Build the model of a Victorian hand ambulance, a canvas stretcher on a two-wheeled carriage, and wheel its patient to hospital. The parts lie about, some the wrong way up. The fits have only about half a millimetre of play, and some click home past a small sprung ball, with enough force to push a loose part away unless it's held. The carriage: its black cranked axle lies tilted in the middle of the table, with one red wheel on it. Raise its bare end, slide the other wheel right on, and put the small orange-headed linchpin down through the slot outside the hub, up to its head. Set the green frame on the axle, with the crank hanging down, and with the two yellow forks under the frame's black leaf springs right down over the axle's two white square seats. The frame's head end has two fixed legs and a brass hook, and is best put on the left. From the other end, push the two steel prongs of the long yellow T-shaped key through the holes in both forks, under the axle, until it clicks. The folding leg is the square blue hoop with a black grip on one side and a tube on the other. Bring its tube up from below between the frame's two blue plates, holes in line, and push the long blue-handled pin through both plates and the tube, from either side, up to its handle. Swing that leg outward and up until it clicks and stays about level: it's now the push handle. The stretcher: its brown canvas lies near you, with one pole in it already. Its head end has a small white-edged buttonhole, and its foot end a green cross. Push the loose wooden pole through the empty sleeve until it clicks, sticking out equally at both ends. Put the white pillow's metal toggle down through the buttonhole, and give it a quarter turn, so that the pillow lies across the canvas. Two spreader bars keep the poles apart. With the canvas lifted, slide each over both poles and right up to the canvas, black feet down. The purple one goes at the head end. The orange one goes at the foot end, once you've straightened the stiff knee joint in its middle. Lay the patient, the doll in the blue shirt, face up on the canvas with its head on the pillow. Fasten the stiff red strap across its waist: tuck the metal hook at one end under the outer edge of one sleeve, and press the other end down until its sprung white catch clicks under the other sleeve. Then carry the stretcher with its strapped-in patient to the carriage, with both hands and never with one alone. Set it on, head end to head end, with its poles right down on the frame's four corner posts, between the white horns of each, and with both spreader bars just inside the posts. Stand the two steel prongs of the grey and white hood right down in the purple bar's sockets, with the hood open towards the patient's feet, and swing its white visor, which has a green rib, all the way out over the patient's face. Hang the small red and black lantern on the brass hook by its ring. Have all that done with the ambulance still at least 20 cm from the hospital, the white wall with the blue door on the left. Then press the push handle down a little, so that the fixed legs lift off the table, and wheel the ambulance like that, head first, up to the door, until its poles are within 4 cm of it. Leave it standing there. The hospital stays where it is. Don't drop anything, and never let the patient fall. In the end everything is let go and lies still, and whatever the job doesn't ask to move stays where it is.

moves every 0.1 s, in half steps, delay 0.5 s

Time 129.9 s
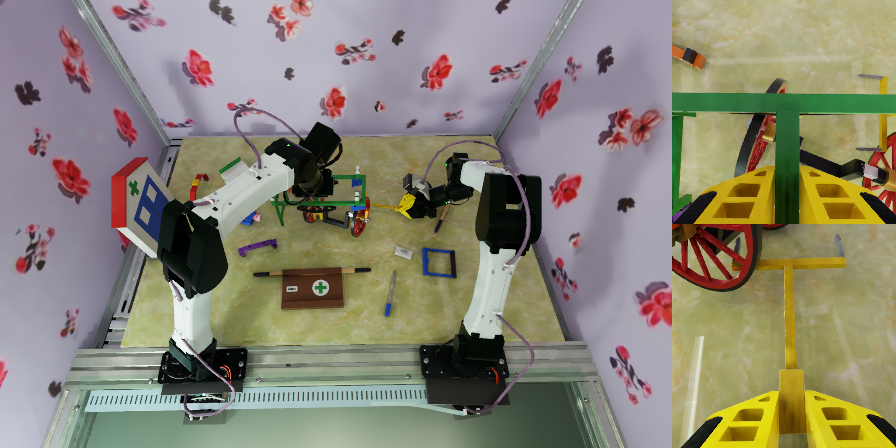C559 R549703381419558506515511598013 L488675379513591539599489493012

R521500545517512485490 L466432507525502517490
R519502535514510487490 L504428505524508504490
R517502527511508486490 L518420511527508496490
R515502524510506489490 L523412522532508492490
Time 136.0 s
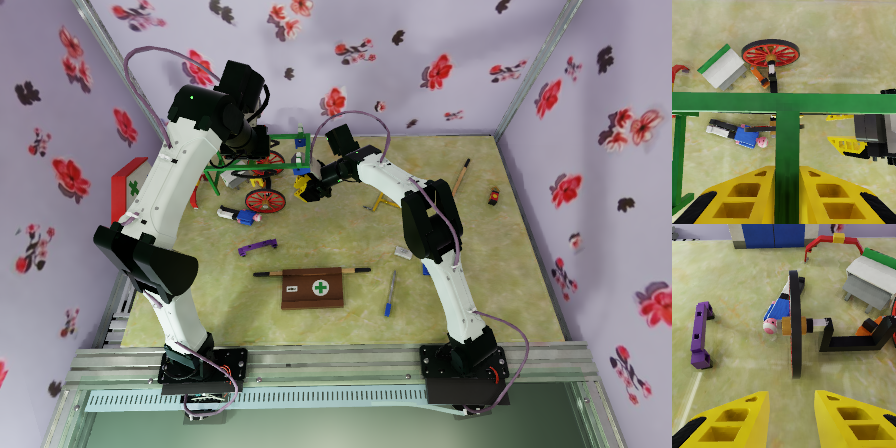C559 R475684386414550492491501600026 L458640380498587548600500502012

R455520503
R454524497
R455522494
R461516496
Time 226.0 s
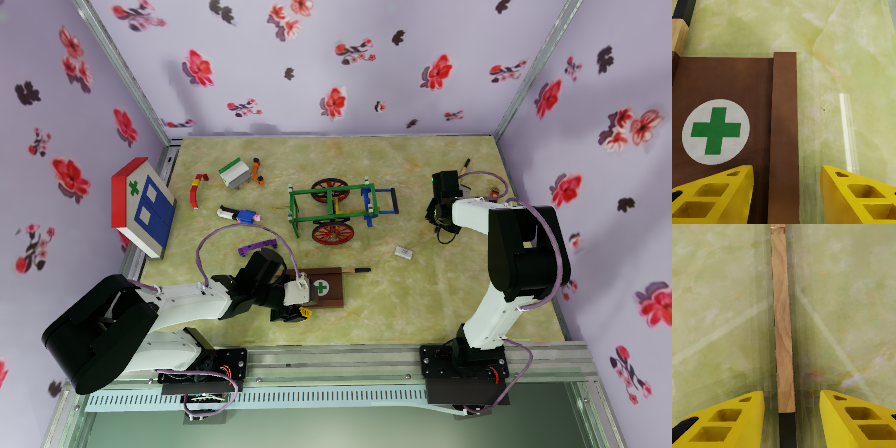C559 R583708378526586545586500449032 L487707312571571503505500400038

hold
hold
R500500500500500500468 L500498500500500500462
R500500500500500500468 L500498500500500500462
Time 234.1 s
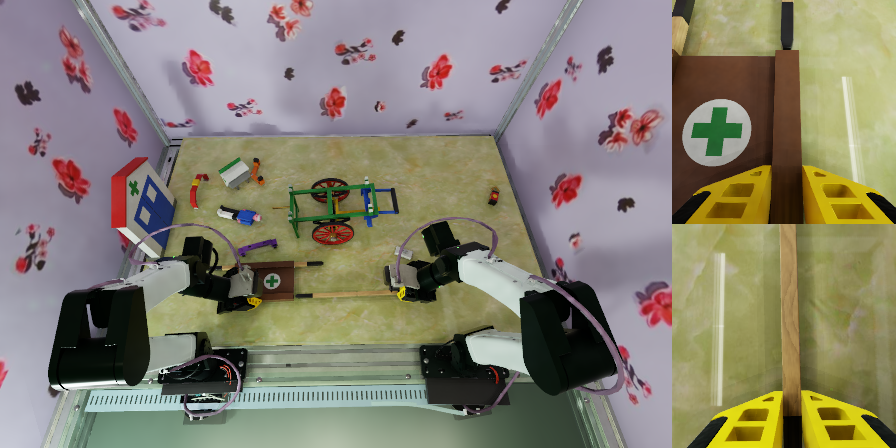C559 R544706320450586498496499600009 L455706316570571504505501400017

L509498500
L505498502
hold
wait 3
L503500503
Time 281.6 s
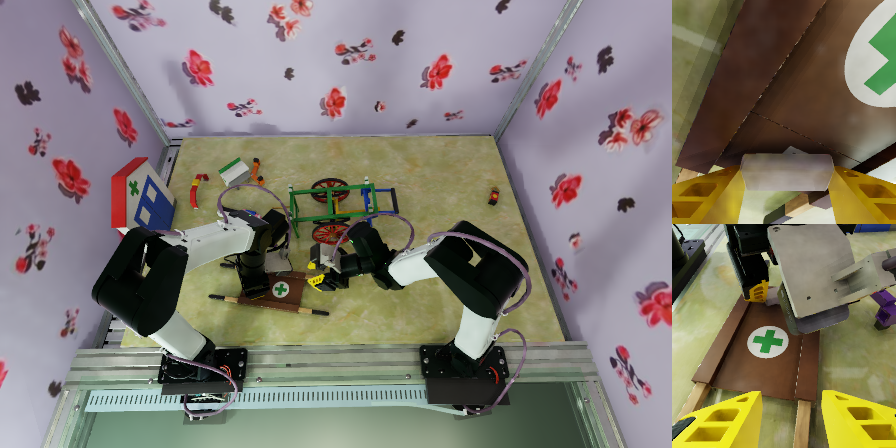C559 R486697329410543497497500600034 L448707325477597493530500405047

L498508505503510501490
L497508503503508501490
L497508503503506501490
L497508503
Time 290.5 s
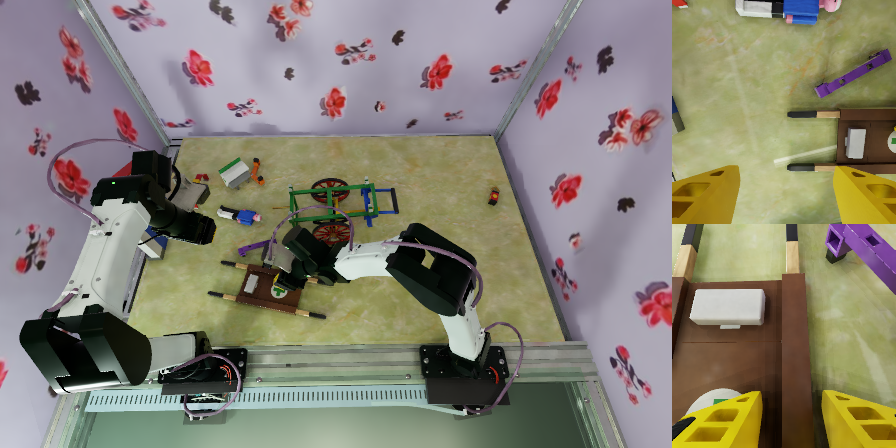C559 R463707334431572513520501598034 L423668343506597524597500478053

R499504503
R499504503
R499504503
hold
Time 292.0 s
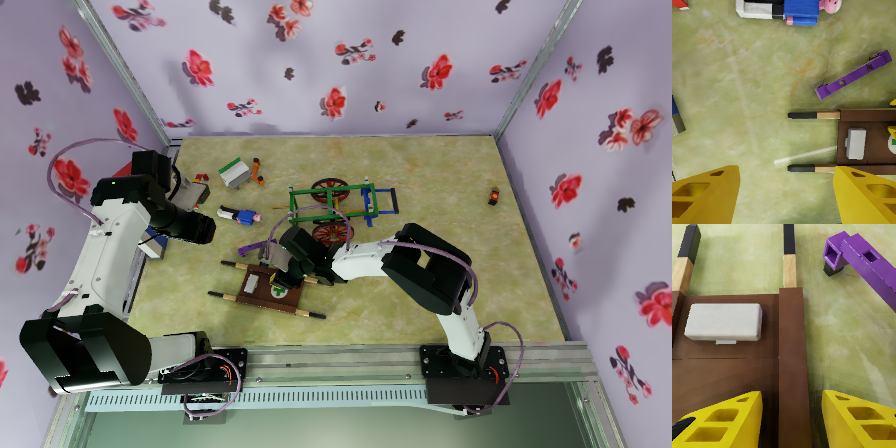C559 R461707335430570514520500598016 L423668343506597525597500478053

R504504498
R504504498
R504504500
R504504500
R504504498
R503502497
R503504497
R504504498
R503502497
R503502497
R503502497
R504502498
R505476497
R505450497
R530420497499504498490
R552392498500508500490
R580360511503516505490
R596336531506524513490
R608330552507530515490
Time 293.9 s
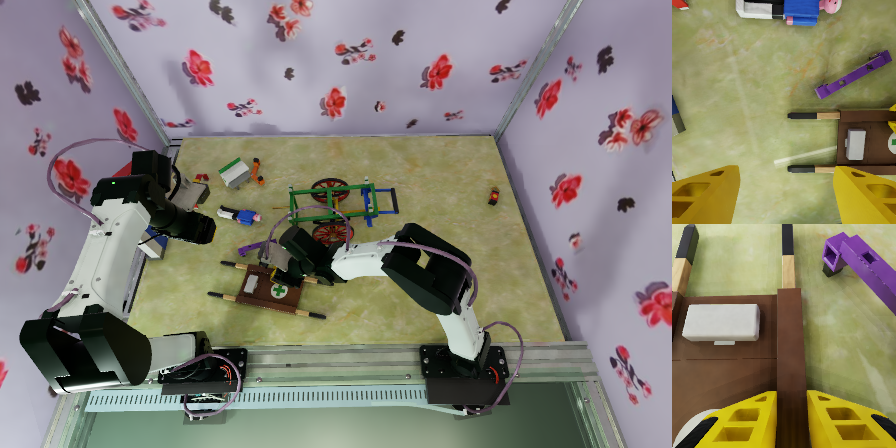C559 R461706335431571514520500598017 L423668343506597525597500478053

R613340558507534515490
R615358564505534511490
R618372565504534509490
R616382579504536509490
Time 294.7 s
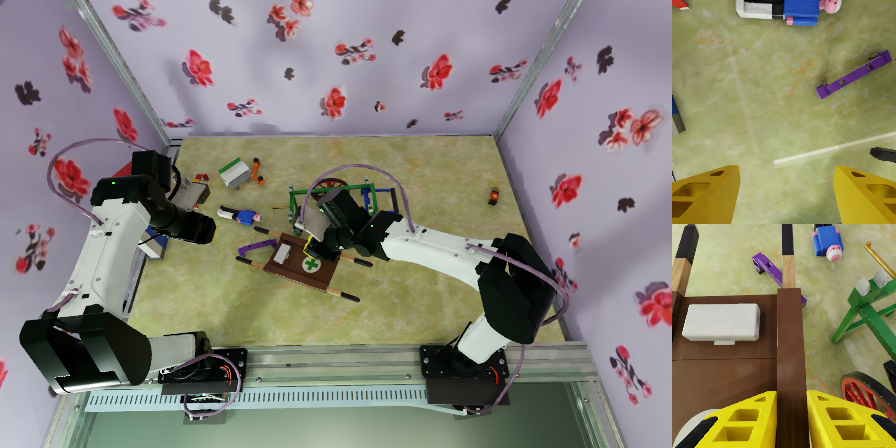C559 R492677344440576526540500592017 L423668343506597525597500478053

R579432648515540513490
R556468650514534511490
R545488649511532510490
R524490628514526511490
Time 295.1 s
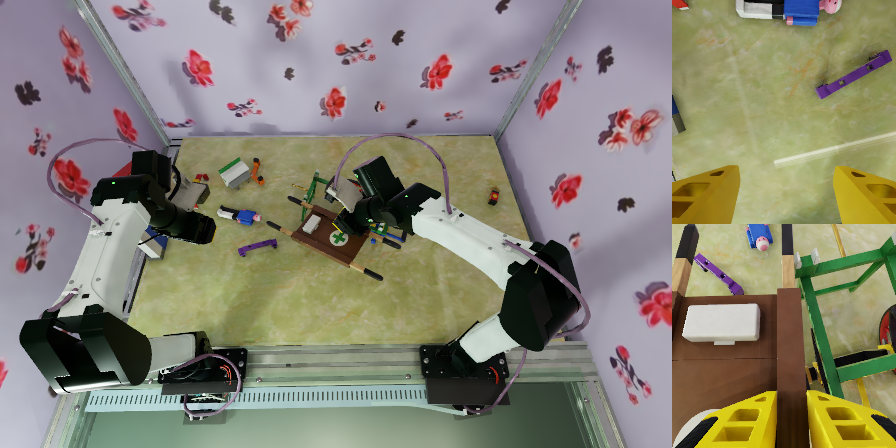C559 R510667360447577535557502582017 L423668343506597525597500478053

R508480613519522513490
R494458578524514513490
R487440559527510516490
R487426548528508518490
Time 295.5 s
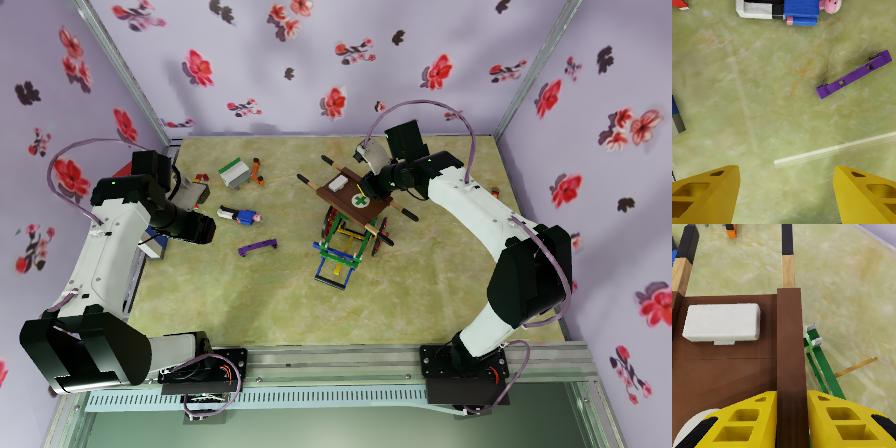C559 R523667382455578544572502569017 L423668343506597525597500478053

R488424545528508518490
R487426543525508517490
R489426543525508517490
R490432540525508515490
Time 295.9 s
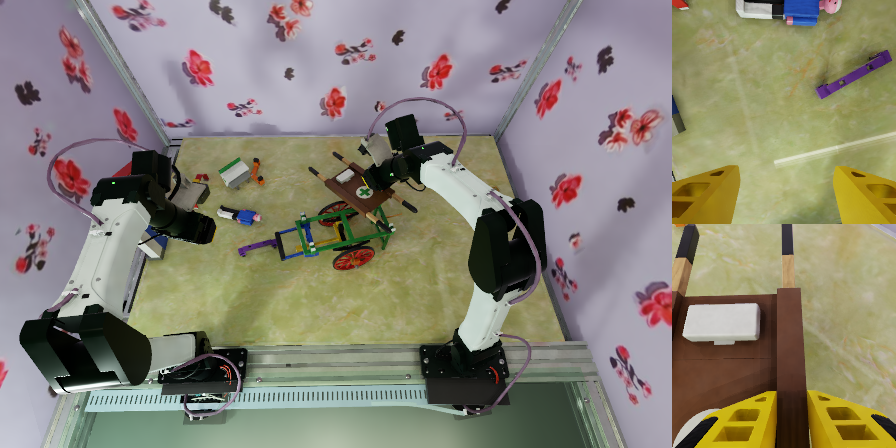C559 R526674390460580544576502565017 L423668343506597525597500478053

R492446530521506512490
R494460520518502510490
R495466513514500507490
R498472505511500504490
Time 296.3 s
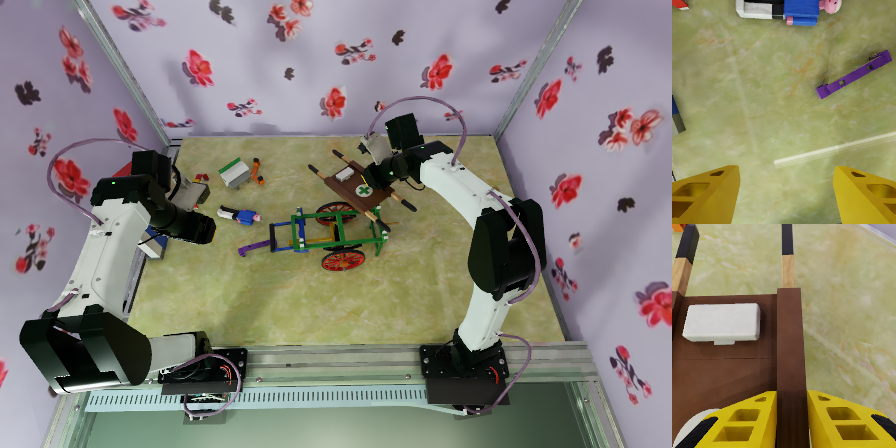C559 R525671393459578548577502564017 L423668343506597525597500478053

R499480498505500502490
R498488496
R498500496
R498506496
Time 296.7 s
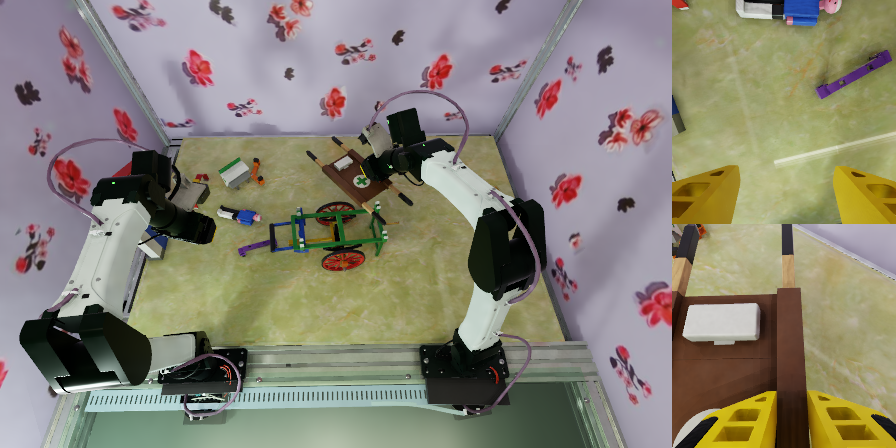C559 R524668396457573553578501562017 L423668343506597525597500478053

R498508496
R498508496
R498508496
R498508496
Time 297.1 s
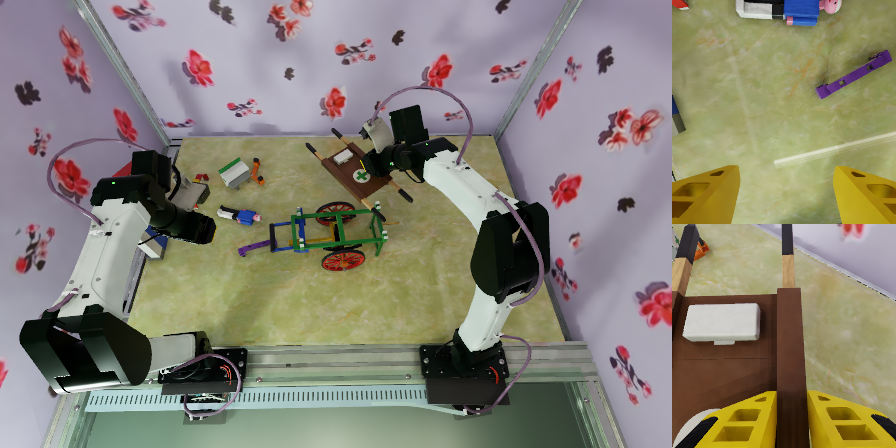C559 R524664396456571556578500562017 L423668343506597525597500478053

R501508497
R501508497
R501508497
R501506497
R501506497 L511512504498514501480
R501506497 L521524508499528503480
R501508497 L537542514498550501489
R502506499 L552560518498566501500
R502506499 L561578518493578499500
R501506497 L568584519492584497500
R501506497 L569582521496588495500
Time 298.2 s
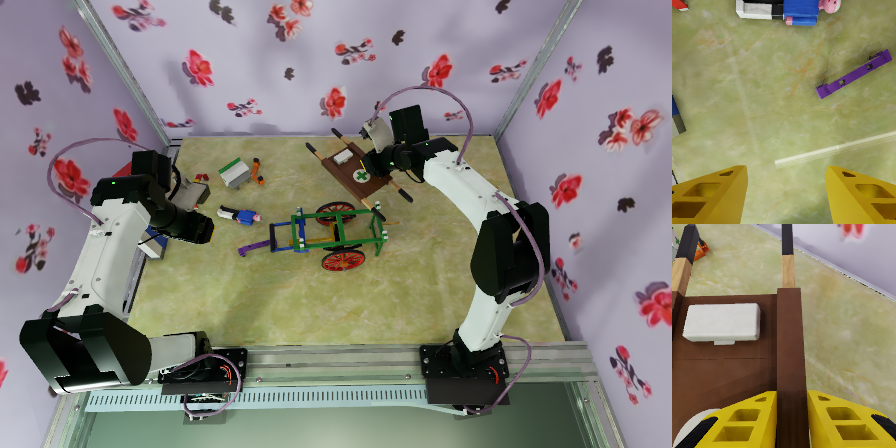C559 R524664396456571556578500562017 L424668344506596526596502471034

R501506497 L570582518496590495500
R502506499 L568578515496586495500
R499506498 L567576511496582495500
R500504500 L555564505495568494500
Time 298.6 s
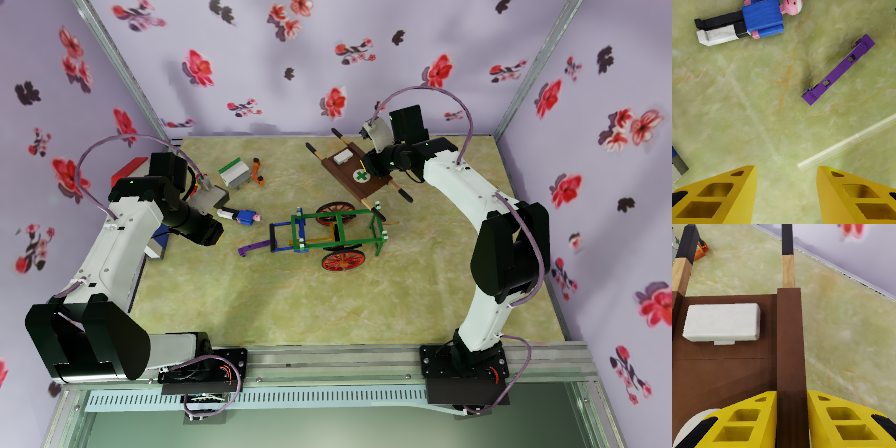C559 R524664396456571556578500562017 L431676347512597521579503439034

L546554499495554494500
L530540493495536494500
L521530488493522494500
L515524484490512493500
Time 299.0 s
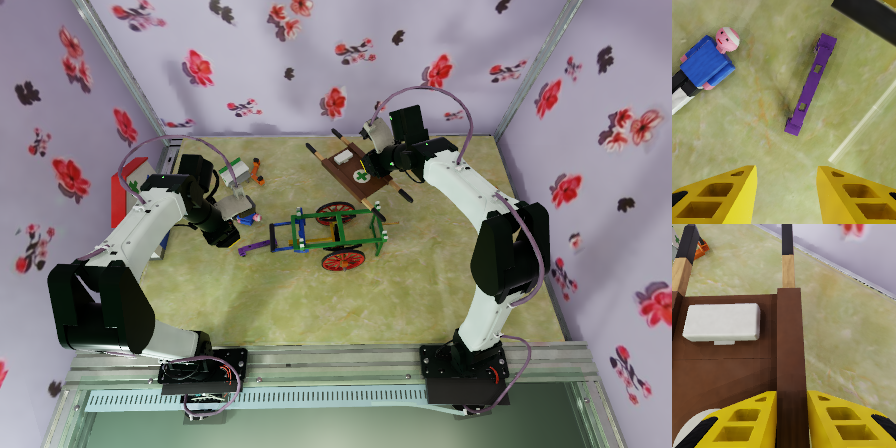C559 R524665396456571555578500562017 L439684351518597515552504414034

L514524483489506494500
L514526483488504492500
L514524483488504492500
L511522482489502494500
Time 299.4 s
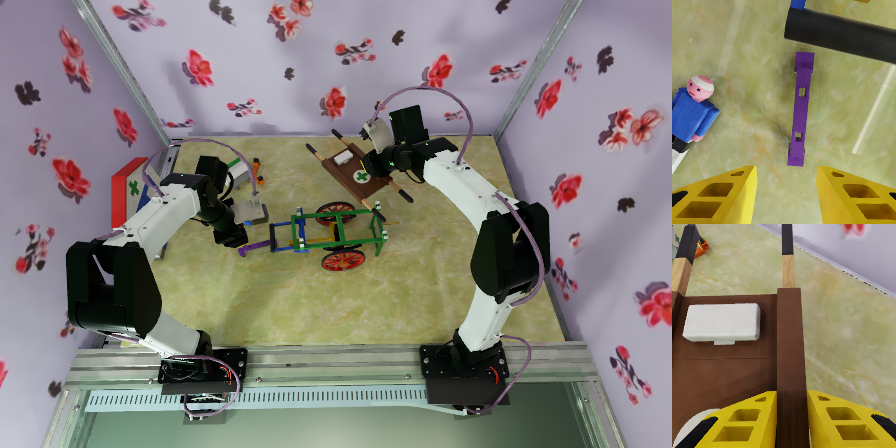C559 R524665396456571555578500562017 L443688353521597513533506406034

L508516483492502497500
L504508489
L502504495
hold
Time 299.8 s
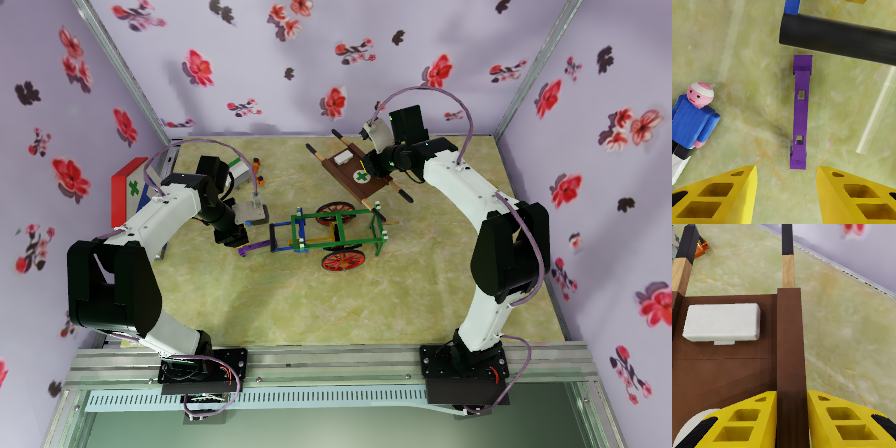C559 R524665396456571555578500562017 L444689353522597511531504405034

hold
hold
L505522502
L511538504
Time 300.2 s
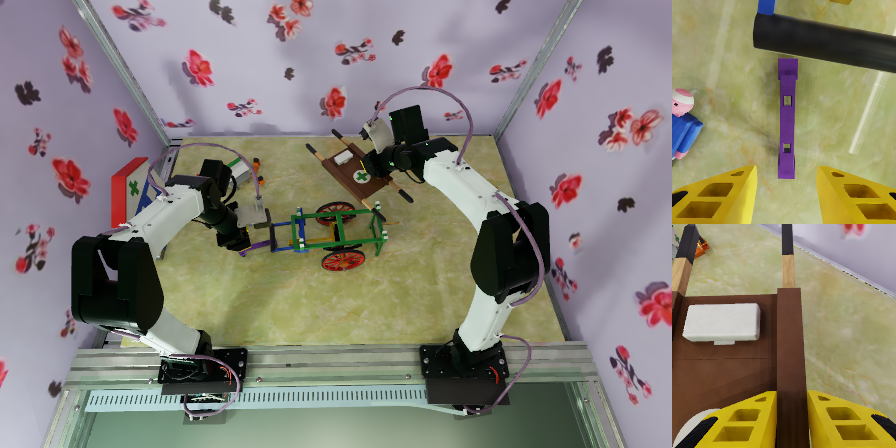C559 R524665396456571555578500562017 L445691351524597508530501404034

L515548504
L514542511
L509530516504498500500
L506524517504496500500
L504518514504496500500
L503516512
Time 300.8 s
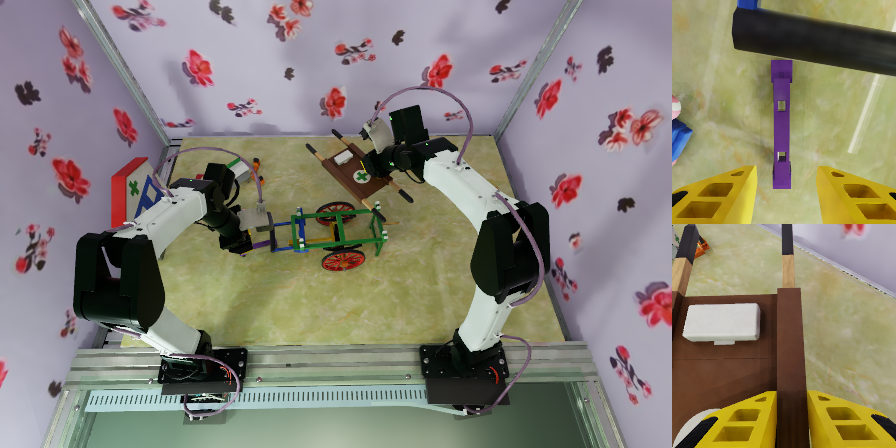C559 R524665396456571555578500562017 L447696350524597506528499404034

L504516509
L504516509
L503518507
L501512506
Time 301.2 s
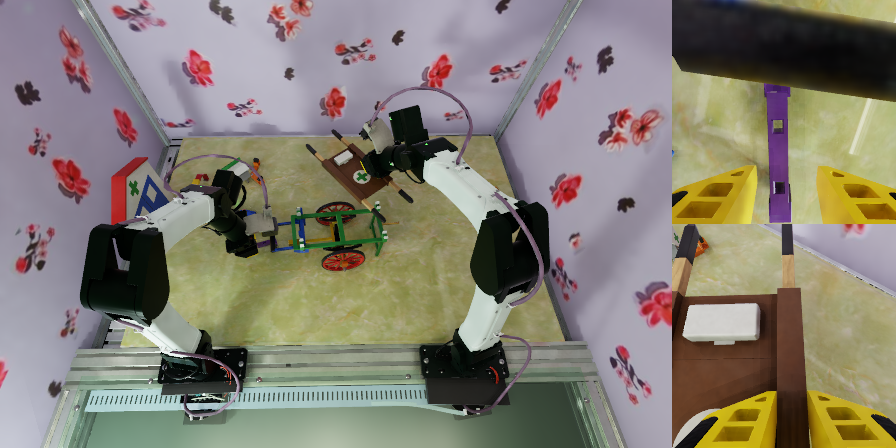C559 R524665396456571555578500562017 L448701351524597507527500404034

L501508506
L498502505
L498500505
hold
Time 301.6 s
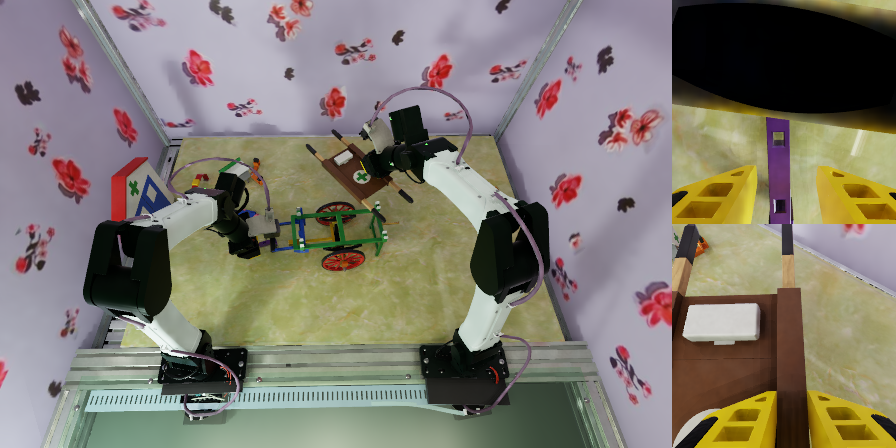C559 R524665396456571555578500562017 L449704351524597506526500404034

hold
hold
L498500501501498502466
L498500501501498502466
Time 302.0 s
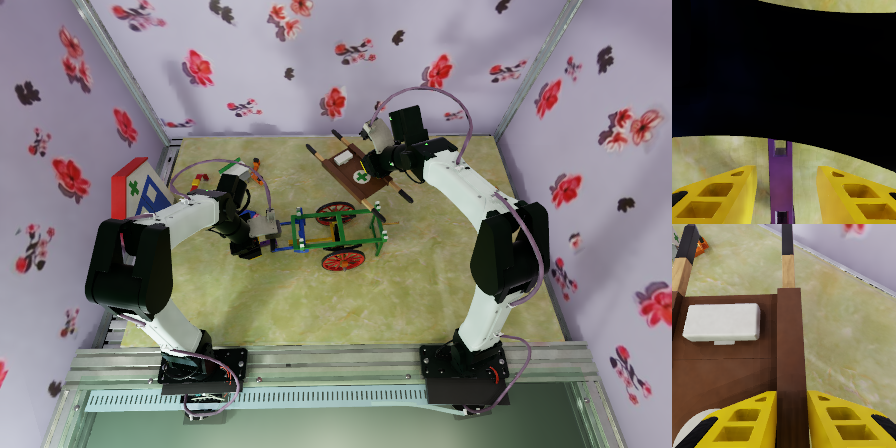C559 R524665396456571555578500562017 L449704352524597507527500404034

L498502501501500502486
L498500501501500502489
L498500501501500502489
L498500501501500502489
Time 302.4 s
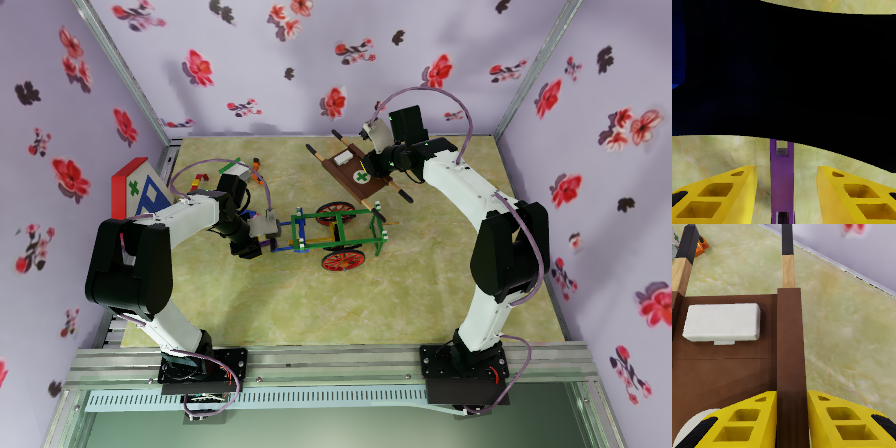C559 R524665396456571555578500562017 L449704352524597507528500404013

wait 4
R514480502500502500490 L496488500
R527460505500506500490 L493474499
R553462511500512500490 L494466501
R579478514500518500490 L493458503
R598496512497520499490 L493450503
R572498502498514501490 L496452506
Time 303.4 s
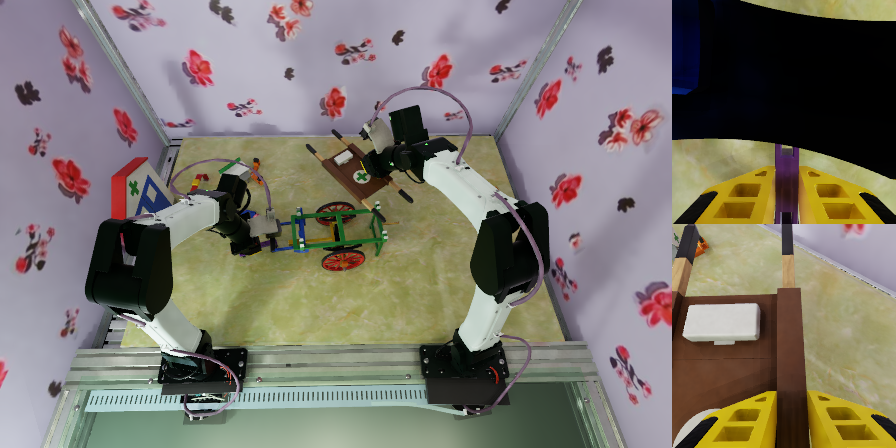C559 R524665396456571555578500562017 L449704352524597507529500404011

R567496498500514500490 L488450503
R568494495500514500490 L479452498
R582494497500516500490 L471450498
R567492493501514502490 L476454500505502497490
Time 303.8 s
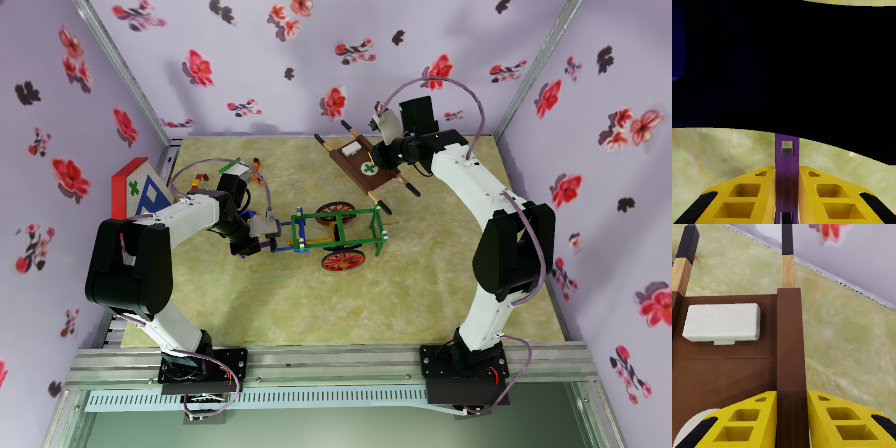C559 R534661400461571559583500556017 L449704351523597506529499404011

R572490493501514502490 L470458496505504497490
R569490492501514502490 L464460493505504497490
R582486495503516501490 L451458490505504497490
R563486493503512501490 L465462490505504497490
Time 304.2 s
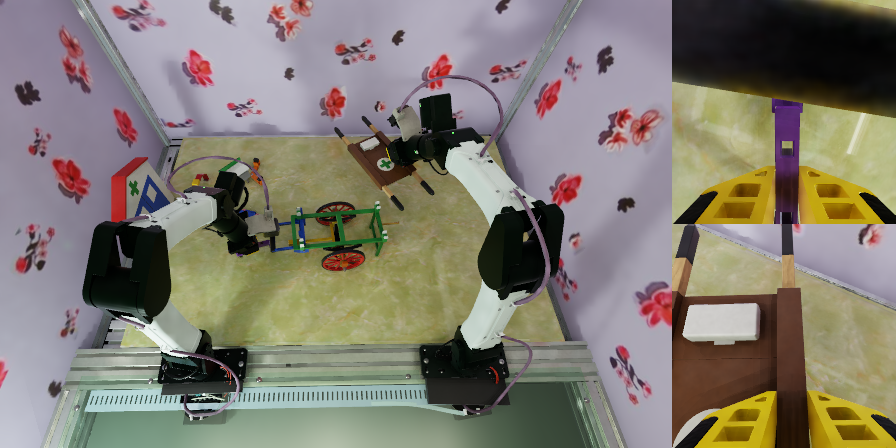C559 R545661403466572561588500548017 L447701351523597506530499404011

R566490491503514501490 L465462481503506497490
R566494491503514501490 L464462475503508497490
R579498494503516501490 L453458469503506497490
R560498492503512501490 L467464471503506497490
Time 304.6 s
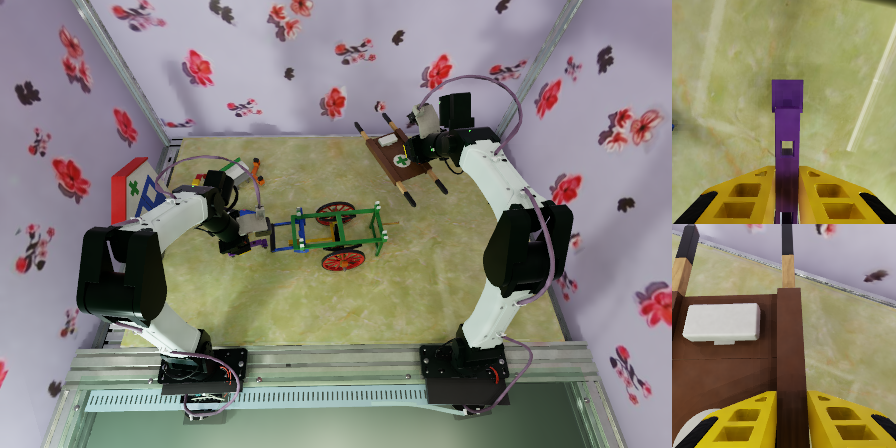C559 R557662406472572564592500540017 L441699350522597507531500405011

R559516484503512501490 L465462463500506496490
R551534477503510501490 L459458455499508494490
R554542473504512500490 L450454448497506495490
R550538470509512500490 L454452448499508494490
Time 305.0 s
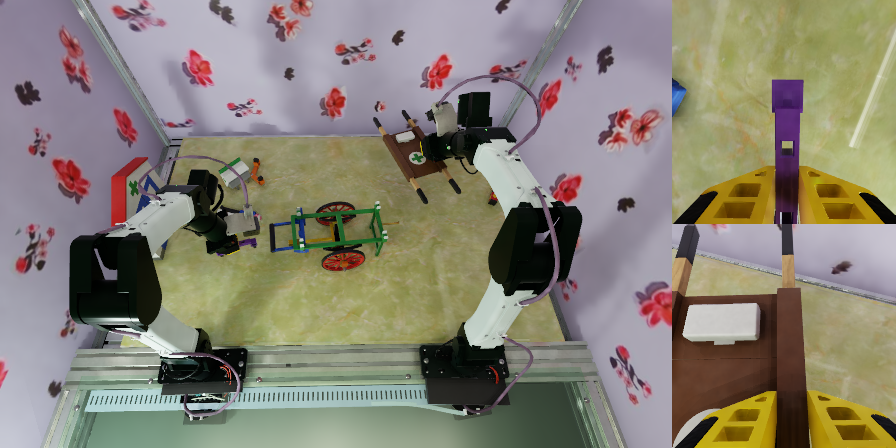C559 R568662407478572566595500531017 L434696349521597508531501405011

R548526471515510500490 L465454452499510494490
R540520473519508498490 L472456458501510493490
R537522474519508498490 L487462471501508493490
R537528476519508498490 L499466483503508492490
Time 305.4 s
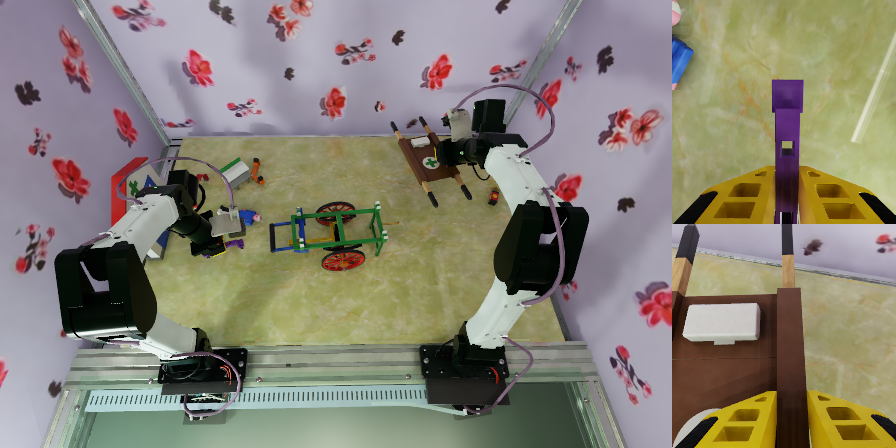C559 R577671404483576563597502524017 L426692345520597509532502405011

R536528477519506498490 L508468490503508492490
R537532474519506498490 L508470494506506493490
R537530474519506498490 L507470497506504493490
R535528475521506497490 L506470499506502493490
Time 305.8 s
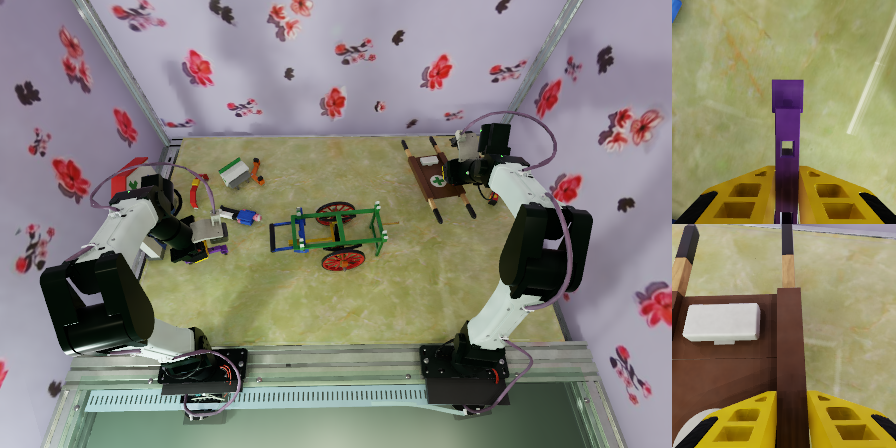C559 R585682398487577563598502518017 L419690340520598507531500405011

R531524481521504497490 L506472499506502493490
R525522486519502498490 L506482499505500496490
R520518491519500498490 L505492497
R513512494515498500490
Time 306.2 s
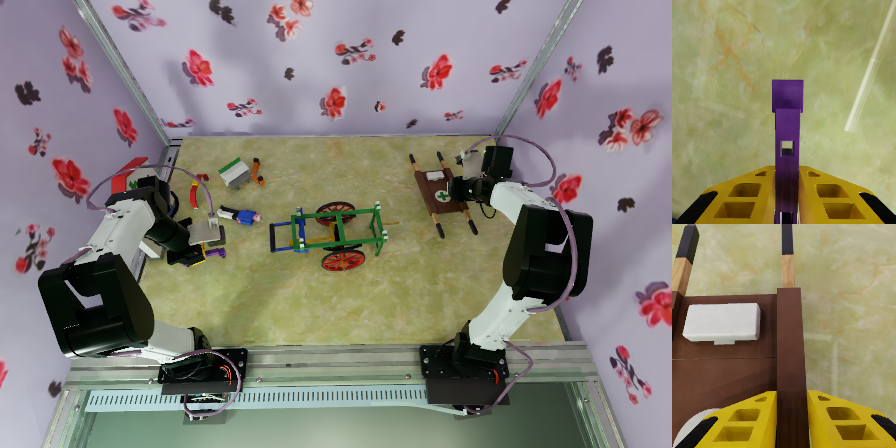C559 R591694392490577563599502512017 L419689338521598505529499404011

R504520494511498499490
R496526495509496500490
R493534494505496502490
R493534490503496503490
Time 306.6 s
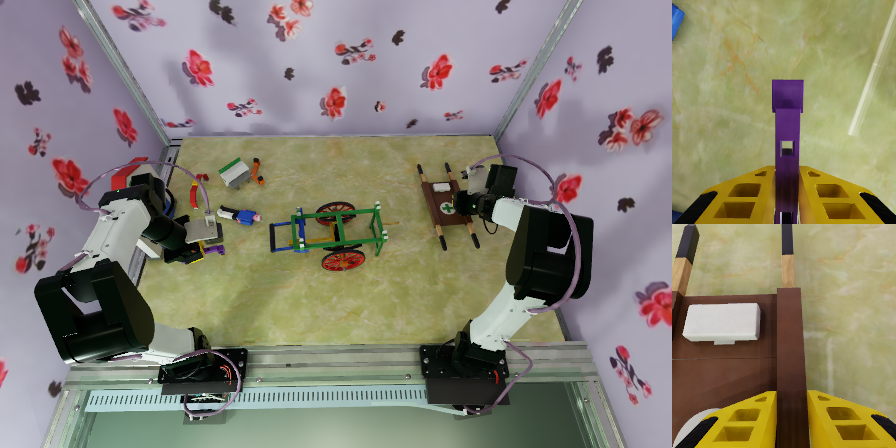C559 R597700389495574567600500507017 L420686338524597508528501404011

R494526492503496503490
R494522492505496502490
R492524493505496502490
R493528490503496503490
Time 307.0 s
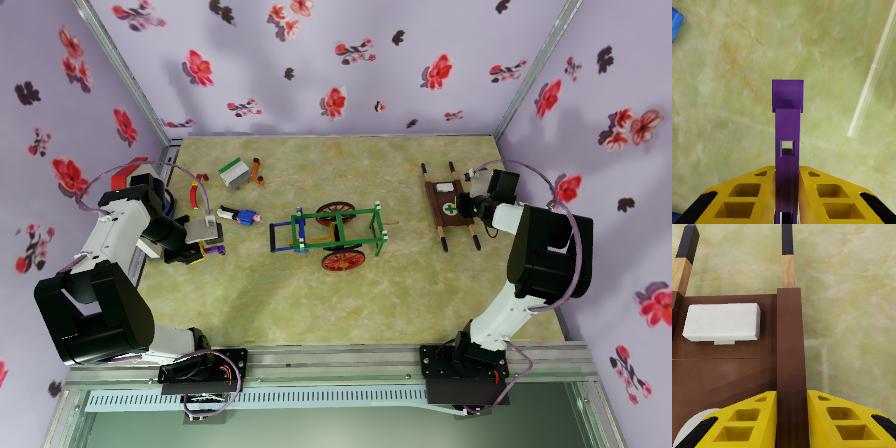C559 R598703389496573569600499507017 L420686338524597508528501404011

R492526488
R492518488
R492512488503496503490
R492510488503496503490
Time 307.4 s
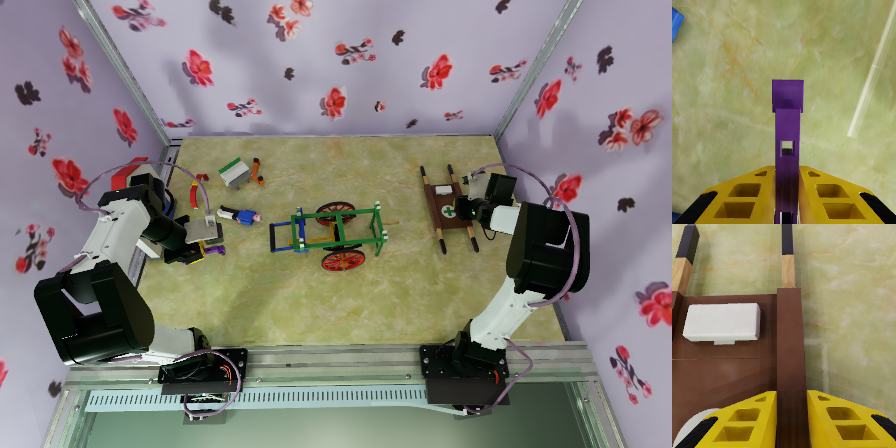C559 R598705389496572569600499507017 L420686338524597508528501404011

R492512488
R493510490
R494506492
R496506495
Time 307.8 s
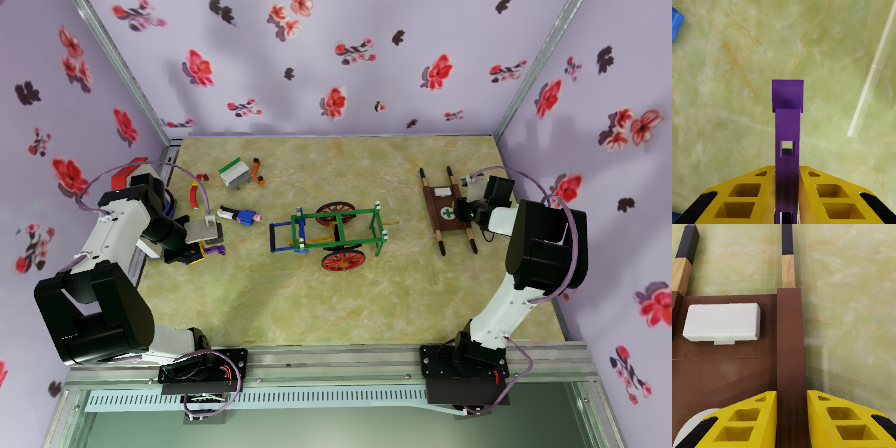C559 R598706389496572569600499507017 L420686338524597508528501404012

R497504495
R498504496
R500504496
R500504496
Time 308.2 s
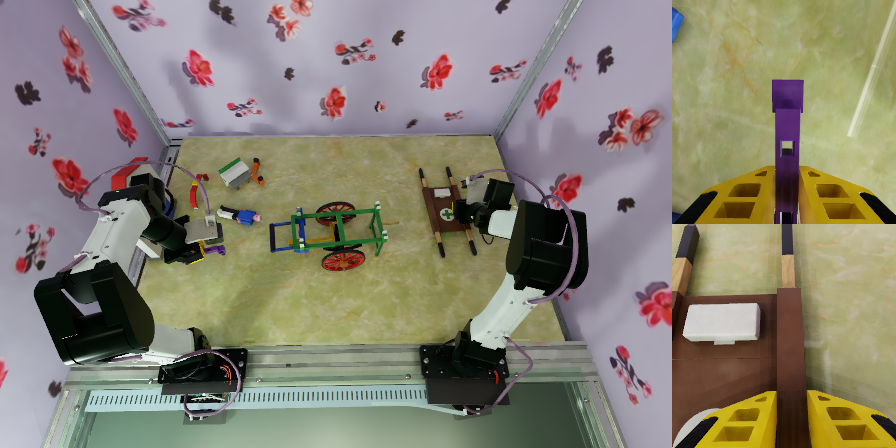C559 R597707389494570571600500508017 L420686338524597508528501404012

R500504496
R500504496
R500504496
R500504496
R500504496
R500504496
R500504496
R500504496497500499523
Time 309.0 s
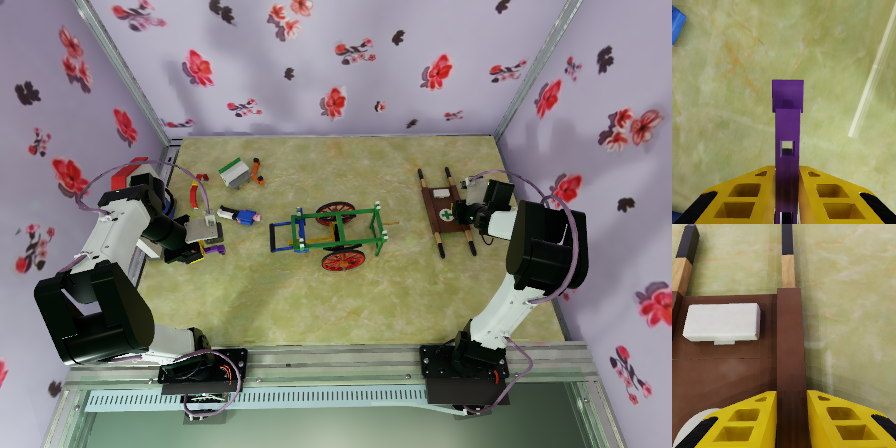C559 R597707388494570571600500509017 L420685339524597509528502404012

R500504496497500499523
R501502497497500499520
R498504496
R498504496
R498504496
R498502496
R498502496
R501484478
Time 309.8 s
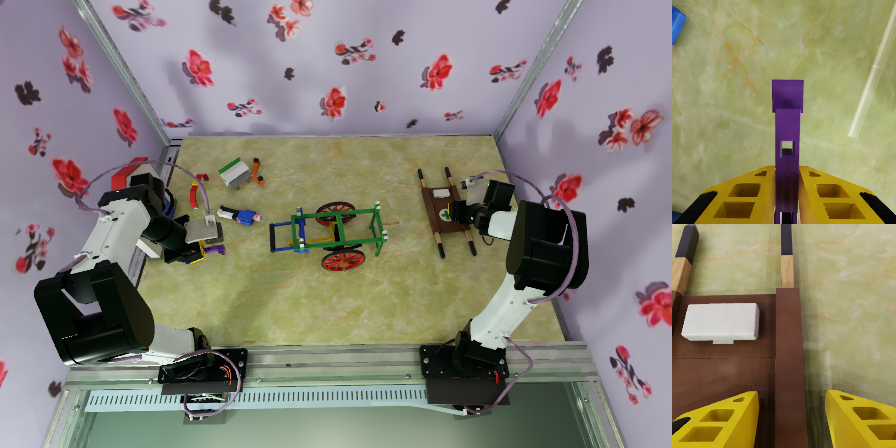C559 R597707388494570571600500509039 L420686339524597509528502404012

R502464457
R486436447494510505500
R474410453495520509500
R452386472493534514500
R431384475488548521500
R421386477481558526500
R430378482481568526500
R434388477479576527500
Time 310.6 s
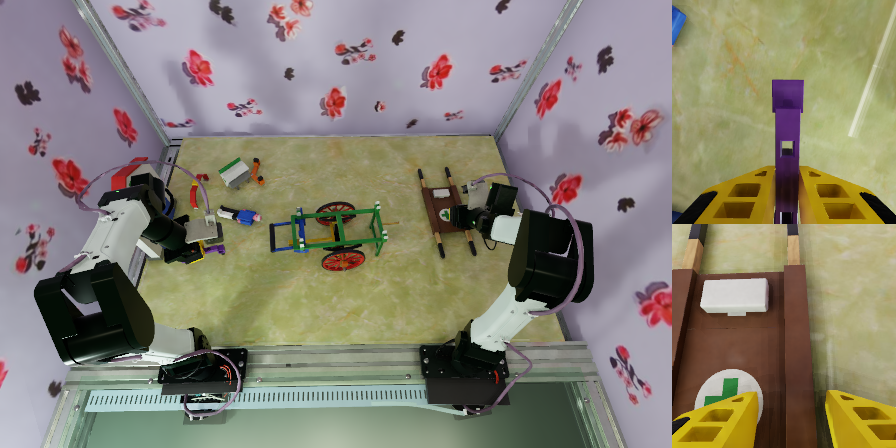C559 R596701381495573568600501507039 L420686339524597509529502404012

R435402468477580526500
R433428460475584527500
R432446458473586528500
R433468460471586527500
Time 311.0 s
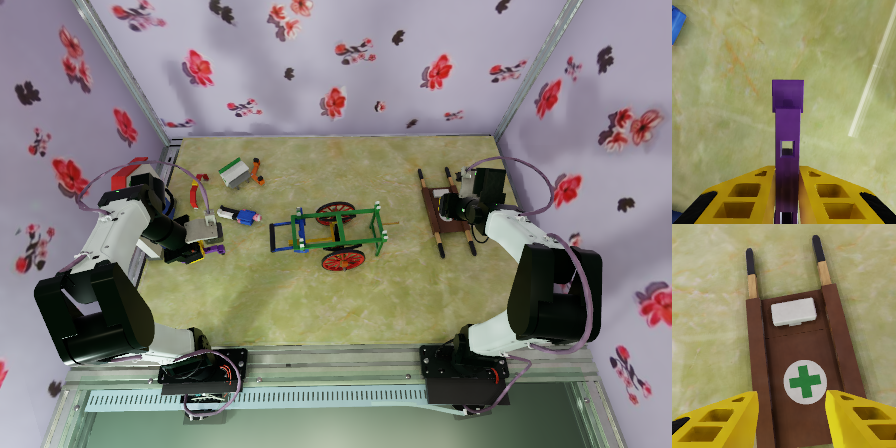C559 R578682378498578563598513487039 L420686339524597509529502404012

R434482462470586525500
R432480463471586524500
R430474464473584523500
R428470463475584522500
